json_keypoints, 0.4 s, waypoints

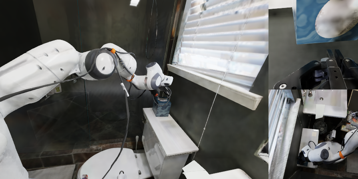R 631 -666 191, 30 -59 -75, 95 26 18, 8. Camera -182 -355 558, 93 -2 -38, 1 -100 8
{"arm": {"points": [595.0, -594.9, 281.2, 618.1, -669.2, 188.8, 644.7, -661.9, 193.8]}}

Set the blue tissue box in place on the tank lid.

{"arm": {"points": [601.4, -609.7, 254.8, 626.5, -683.8, 162.8, 653.1, -675.6, 167.8]}}
